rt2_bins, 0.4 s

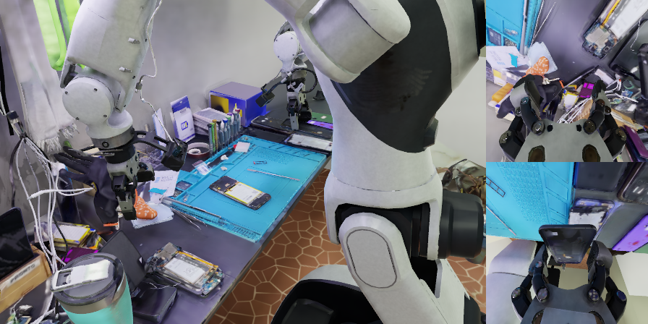R 241 -221 84, -19 6 -98, 9 -99 -8, 79. L 361 369 113, -4 -16 -99, -51 85 -12, 99. Camera -136 791 549, 44 -75 -49, -87 -50 0

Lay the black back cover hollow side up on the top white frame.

0 125 118 118 120 136 119 117 130 142 126 140 121 120 42
